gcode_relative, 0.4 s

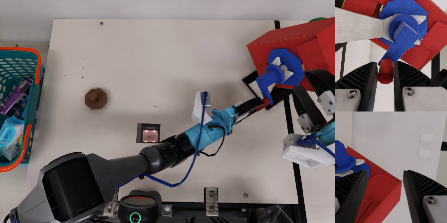R 291 -296 271, 94 26 -20, 17 10 98, 47. L 291 -248 132, 50 -86 0, 4 2 100, 20. Camera 110 -32 700, 27 1 -96, 1 -100 -1

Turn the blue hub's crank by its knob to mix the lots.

T1 G91 G1 X0.0 Y0.0 Z0.0 A0.0 B0.0 C0.0 S47.6
T2 G91 G1 X6.0 Y4.0 Z-13.6 A1.0 B0.6 C0.5 S0.0
